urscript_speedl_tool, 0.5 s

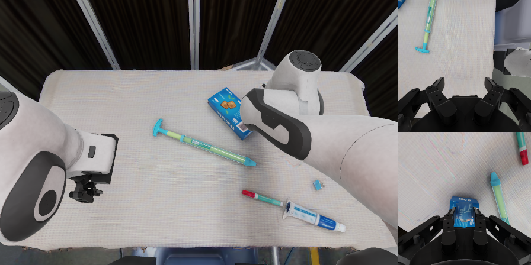R 221 733 338, -4 100 2, -67 -1 -74, 36. L -234 561 113, 1 100 -1, -4 -1 -100, 85. Camera 870, 1 93 37, 100 -1 0

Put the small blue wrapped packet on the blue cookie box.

speedl(in_tool([-0.059, -0.001, 0.065, 0.01, 0.00, 0.01]), a=5) # right
rq_move(255) # right
speedl(in_tool([0.000, 0.000, 0.000, 0.00, 0.00, 0.00]), a=5) # left
rq_move(0) # left
